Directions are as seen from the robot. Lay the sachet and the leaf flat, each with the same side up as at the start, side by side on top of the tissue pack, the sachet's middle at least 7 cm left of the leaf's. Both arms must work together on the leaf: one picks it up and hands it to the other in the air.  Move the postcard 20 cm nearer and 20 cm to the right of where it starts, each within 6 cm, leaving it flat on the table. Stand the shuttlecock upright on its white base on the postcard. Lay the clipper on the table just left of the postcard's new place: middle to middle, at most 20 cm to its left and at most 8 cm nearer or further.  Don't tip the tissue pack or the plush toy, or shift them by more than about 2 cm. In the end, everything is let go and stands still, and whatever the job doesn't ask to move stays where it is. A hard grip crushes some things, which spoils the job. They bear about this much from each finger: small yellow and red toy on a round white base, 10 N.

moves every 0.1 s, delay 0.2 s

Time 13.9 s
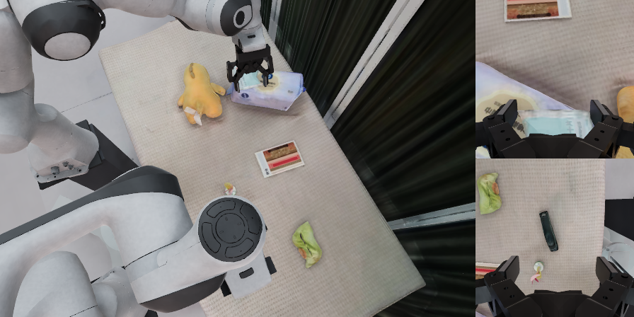C573 R498669257499600500409499458085e392583205 L512721378511588454403499475081e423599349

L508498501500497499490
L508497501500497499490
L508495501500497499490
L508495501500497499490
L507495501501497499514
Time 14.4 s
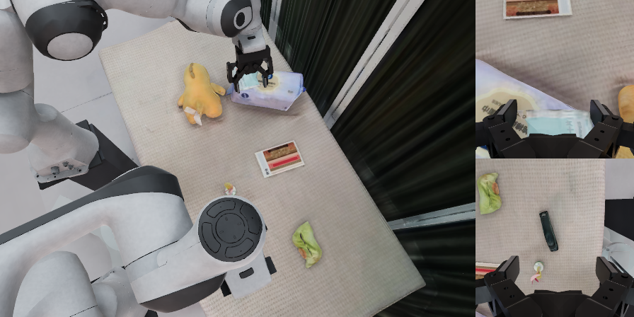C573 R498669257499600500409499458085e392583205 L512722378511588454403498475081e423600350

L506496501
L503497500
L501498499
hold
L499499499
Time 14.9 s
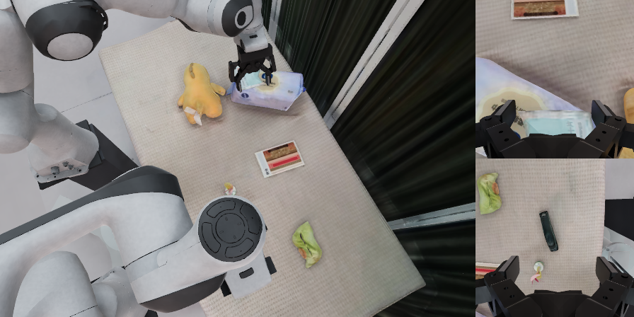C573 R498669257499600500409499458085e392583205 L514721378513588454404500472085e423600350

L499499499
hold
hold
hold
L498499500
